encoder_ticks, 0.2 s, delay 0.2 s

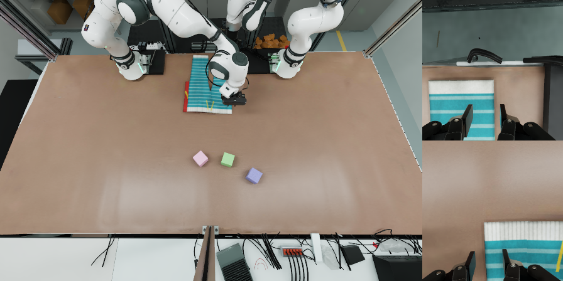R joints 74 47 -10 -83 9 130 64, 278 140 56, 0 0 -100, -3 -100 0, 40. L joints 10 -11 -127 -154 -23 160 86, -144 146 60, 0 0 -100, 2 100 0, 40. Camera 824 29 937, -33 -2 -94, 0 100 -2
2890,2587,1936,1109,2151,3525,2776,40,2164,1919,607,292,1782,3864,3026,40

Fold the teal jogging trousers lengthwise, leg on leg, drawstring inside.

2886,2609,1940,1120,2155,3536,2784,40,2233,1879,521,297,1690,3889,3093,40
